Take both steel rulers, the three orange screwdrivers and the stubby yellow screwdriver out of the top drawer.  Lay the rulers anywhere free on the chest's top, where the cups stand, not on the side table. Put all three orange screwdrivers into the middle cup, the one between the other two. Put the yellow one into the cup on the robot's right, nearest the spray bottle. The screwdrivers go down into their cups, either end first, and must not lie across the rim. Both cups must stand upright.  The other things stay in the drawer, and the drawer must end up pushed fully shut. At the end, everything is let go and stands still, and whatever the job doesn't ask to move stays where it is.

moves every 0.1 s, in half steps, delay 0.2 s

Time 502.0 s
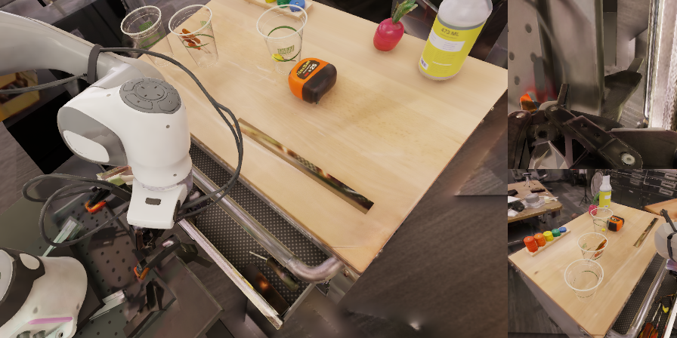C559 R427643292468591473568542560087e346525339

hold
hold
hold
R494498502498496500500
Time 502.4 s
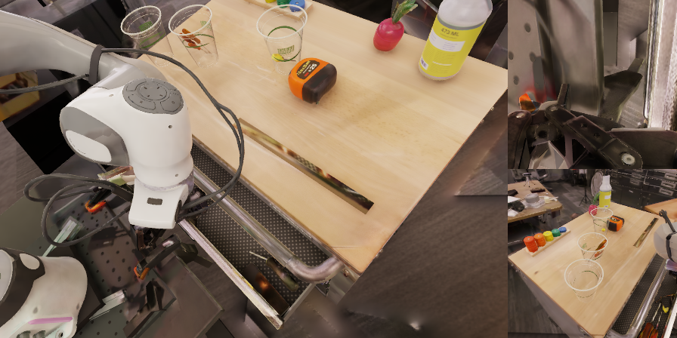C559 R427643292468590472568543560087e346525339

R490498507498492500500
R487498509498490500500
R485498513498486500500
R485498509498488500500
R486496505498492500500
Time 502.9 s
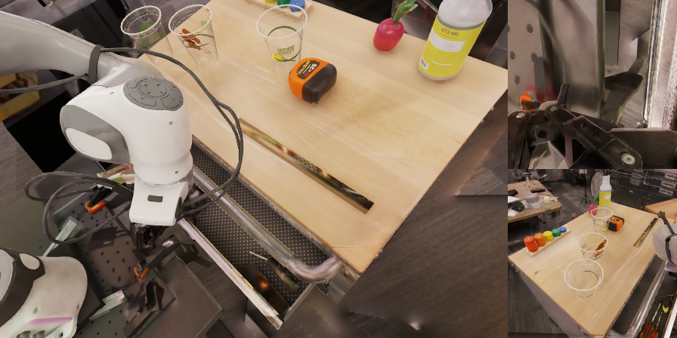C559 R427643292468590470565544562087e345526338

R490496499
R492496495498498502500
R492496493
R490496493
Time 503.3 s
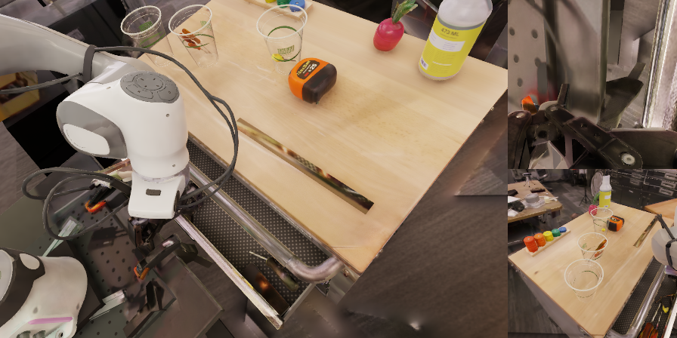C559 R425643293468589468563545563087e343526337

R490496493
R490496493
R490496493
R490496493
R490496493
R490496493
R490496493
R490496493
R490496493
R490496493
R490496493
R490496493
R490496493
R490496493
R490494493
R490494493
R490492493498500502500
R490490493
R490490493
R490488493
R490488493
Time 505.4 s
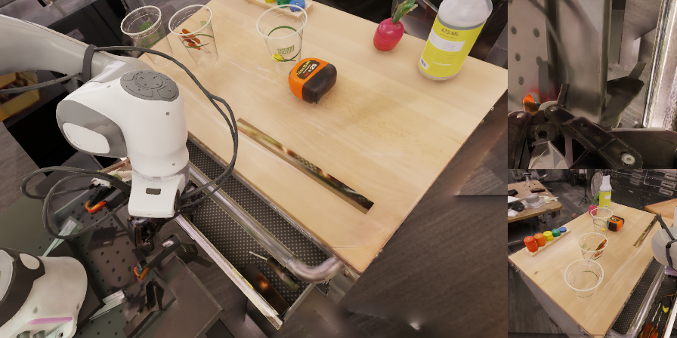C559 R425642293469589467562546564087e343526337

R488488493
R488490493
R488490493
R488490493
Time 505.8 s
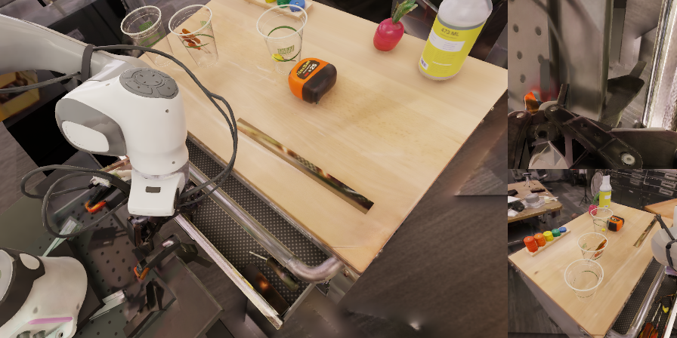C559 R426642293469589466562546564087e342525337

R488490493
R488492493
R488492493
R488492493
R488492493
R488492493
R488492493
R488492493
R488492493
R488490493498504504500
R488490493
R488488493498504504500
R486488495498504504500
R486486495498504504500
R486484495498504504500
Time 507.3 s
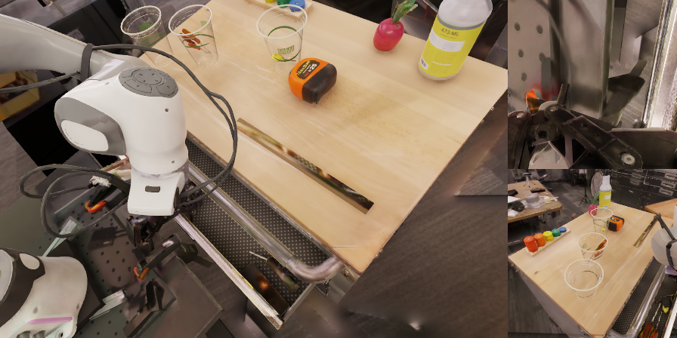C559 R426641293469589466561546564087e342525337

R486484495498504504500
R486482495498504504500
R486482495498506504500
R486484495498506504500
R486484495498506504500
R486484495498506504500
R486484495498506504500
R486484495498506504500
R486484495498506504500
R486484495498506504500
R486484495498506504500
R486484495498506504500
R486484495498504504500
R486484495498504504500
R486486495500504502500
R486488495502504500500
R486490495504504498500
R486490495508504495500
R486492495508506495500
R486494495506504498500
R486496495506504500500
R486498495504504500500
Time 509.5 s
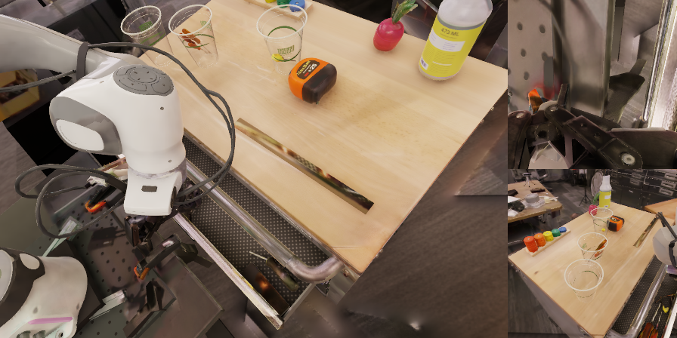C559 R426640293470590467562545564087e341525336

R486498495504504500500
R486498495504504500500
R486498495504504500500
R486498495504504500500
R488498495504504500500
R488498495504504500500
R488498495504504500500
R488498495504504500500
R486498495504504500500
R488498495504504500500
R488502495504508500500
R490504495504510500500
R490506493504514500500
R492510493504516500500
R493512492504518502500
R495514492502520502500
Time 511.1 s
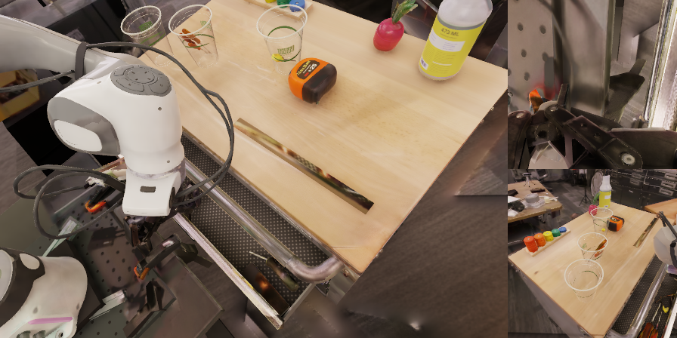C559 R426640293470590467563544564087e341525336

R495514490502522502500
R497514490502522502500
R497514490500522502500
R497514490500520504500
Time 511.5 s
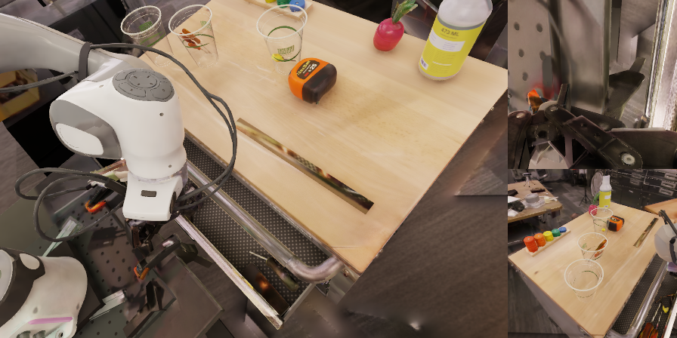C559 R427641292470590469565543562087e342525337

R497514490500520504500
R499512488500518504500
R499512488500516502500
R499512488498514502500
